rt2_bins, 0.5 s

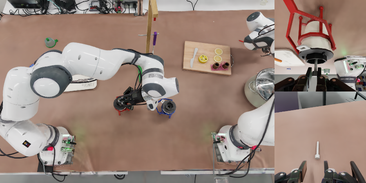R 596 -886 60, -15 -69 -71, -98 22 0, 36. L 187 127 158, -1 79 -62, -100 -1 1, 12. Camera -92 24 1045, 36 1 -93, 0 -100 -1

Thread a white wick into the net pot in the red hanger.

0 128 128 128 128 128 128 147 128 128 127 128 128 128 254
